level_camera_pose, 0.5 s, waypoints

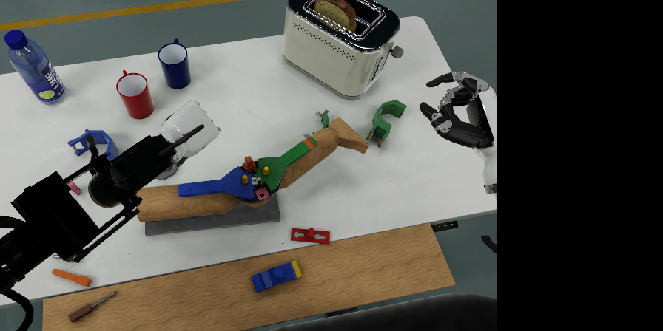R 257 489 370, -87 -45 22, 39 -32 86, 26, tips -59 125 175, -65 175 194, -64 126 142, -82 132 131, -102 138 120. L -102 709 412, -5 99 16, 69 -8 72, 22, tips 20 126 183, 21 185 193, 28 136 142, 50 141 136, 71 145 129. Camera 867, 0 89 46, 100 0 0
R564622342413455522539468586026t500500500i500500500m500500500r500500500l500500500 L474677353495599516569492572022t500500500i500500500m500500500r500500500l500500500

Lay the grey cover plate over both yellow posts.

R564622342414455522539468586031t500501500 L443702362501600506525494597028i500499500
